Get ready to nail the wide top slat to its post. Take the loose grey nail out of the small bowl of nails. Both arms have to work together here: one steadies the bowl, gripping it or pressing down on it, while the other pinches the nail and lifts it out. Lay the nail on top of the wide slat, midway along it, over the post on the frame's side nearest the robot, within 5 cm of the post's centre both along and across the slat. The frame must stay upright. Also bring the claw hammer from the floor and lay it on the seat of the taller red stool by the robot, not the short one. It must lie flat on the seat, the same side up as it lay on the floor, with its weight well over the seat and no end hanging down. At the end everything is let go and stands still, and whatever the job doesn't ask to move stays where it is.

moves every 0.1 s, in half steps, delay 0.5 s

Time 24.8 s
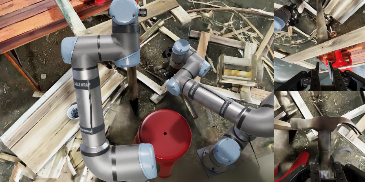C565 R548825420500600500592500539031 L490694424501577564400500502026

R468472273500482498490
R466478273500482500490
R468486275500482500490
R468490277500482500490
R475524322500486500490
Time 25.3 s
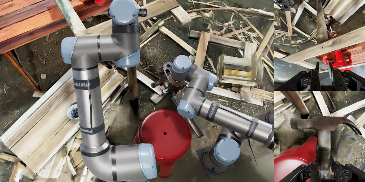C565 R543812389500600500589500546031 L490693424501577564400500502026

R482556365500490498490
R491578417500494498490
R495590453
R498582478
R499572490
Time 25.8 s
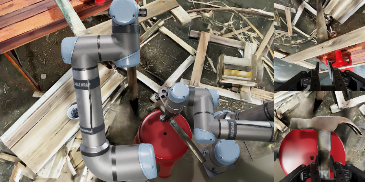C565 R537808355499600500584500554031 L490693424501577564400500502026

R500550496
R500532498
R500520498
R500510500
R500506500
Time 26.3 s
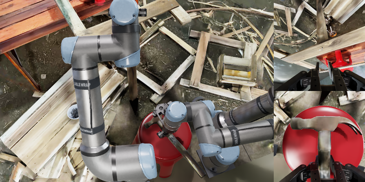C565 R536818341500600500582500557031 L490693424501577564400500502026

R500504500
hold
hold
hold
R500502500500500500529
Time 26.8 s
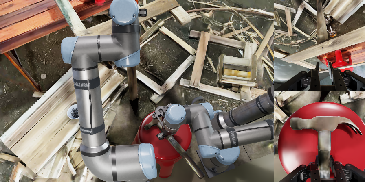C565 R536823341500600500582500557031 L490693424501577564400500502026

R500502500500500500529
R500502500500500500529
R500500500500500500529
R500480500500500500521
R502458500500500500506
R500416500
R500380500
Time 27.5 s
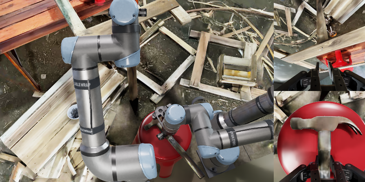C565 R536823341500600500582500557034 L490693424501577564400500502026

R500366500
R502364500
R502390500
R502414500
R502444500
